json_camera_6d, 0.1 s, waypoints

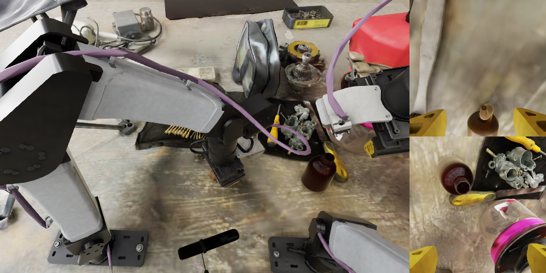R 270 -20 381, 9 32 94, -12 -94 33, 68. L 44 80 566, 7 48 87, 45 77 -46, 51. Camera 533, -1 -60 -80
{"right": {"position": [0.270, -0.020, 0.381], "rotation": [-0.990, 0.137, 0.043, -0.116, -0.938, 0.326], "gripper": 0.068}, "left": {"position": [0.044, 0.080, 0.566], "rotation": [0.892, -0.422, 0.161, 0.446, 0.768, -0.459], "gripper": 0.051}}

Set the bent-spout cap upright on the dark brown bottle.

{"right": {"position": [0.270, -0.020, 0.381], "rotation": [-0.989, 0.137, 0.045, -0.116, -0.938, 0.326], "gripper": 0.068}, "left": {"position": [0.032, 0.079, 0.552], "rotation": [0.941, -0.126, 0.313, 0.293, 0.764, -0.575], "gripper": 0.051}}
